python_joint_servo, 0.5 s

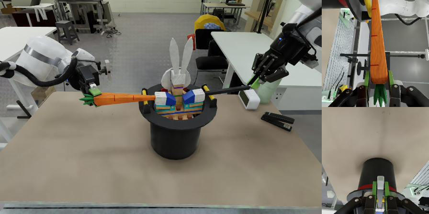R joints -14 -17 12 -124 29 101 73, 451 -311 257, -6 43 -90, -99 -16 -1, 11. L joints 33 23 -37 -108 -46 62 43, 373 192 248, -77 -63 -6, 1 -10 100, 30. Camera -64 7 562, 78 -1 -62, -1 -100 1
right.servo_j([-0.246, -0.298, 0.202, -2.165, 0.509, 1.762, 1.273])
right.gripper.move(0.011)
left.servo_j([0.574, 0.394, -0.643, -1.879, -0.804, 1.078, 0.752])
left.gripper.move(0.030)

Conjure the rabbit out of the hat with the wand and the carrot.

right.servo_j([-0.243, -0.309, 0.225, -2.150, 0.472, 1.762, 1.310])
right.gripper.move(0.000)
left.servo_j([0.567, 0.370, -0.645, -1.867, -0.809, 1.077, 0.700])
left.gripper.move(0.000)
